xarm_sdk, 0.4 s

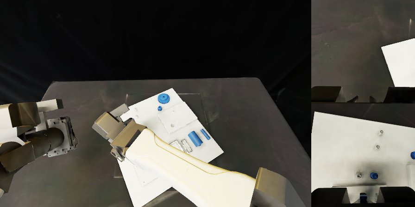R 349 84 39, 54 4 -84, 42 -87 23, 10. L 329 300 113, 57 9 -82, 15 -99 0, 21. Camera 173 26 553, 56 -3 -83, -7 -100 -1
right.set_servo_cartesian([349.1, 84.3, 39.1, 164.5, -29.2, 33.6])
right.set_gripper_position(113)
left.set_servo_cartesian([329.1, 299.6, 112.6, -179.7, -35.3, 8.5])
left.set_gripper_position(245)

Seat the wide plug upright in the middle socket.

right.set_servo_cartesian([351.0, 88.1, 35.0, 164.6, -29.6, 34.0])
right.set_gripper_position(0)
left.set_servo_cartesian([329.1, 299.6, 112.6, -179.7, -35.2, 8.5])
left.set_gripper_position(251)
